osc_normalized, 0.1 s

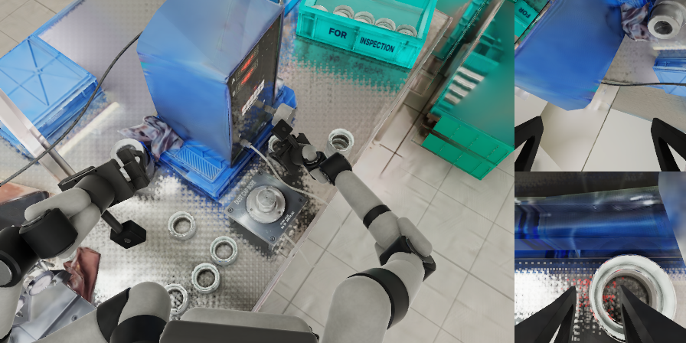R 560 -39 36, 41 63 -65, 84 -54 1, 36. L 281 238 446, 78 -4 -62, -29 86 -42, 89. Camera -38 -20 1115, 44 3 -90, 7 -100 1

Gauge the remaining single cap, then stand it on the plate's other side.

[0.001, 0.003, 0.004, 0.000, 0.000, 0.000, 1.00, 0.000, 0.000, 0.000, 0.000, 0.000, 0.000, -0.97]
